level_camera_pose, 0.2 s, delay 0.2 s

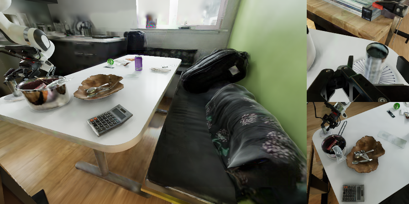R -677 246 568, -1 43 -90, -100 0 1, 71. Camera 314, 1 50 86, 100 -3 0
R331562392499543410400500501071

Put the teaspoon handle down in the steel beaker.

R331561391499543410400500501070
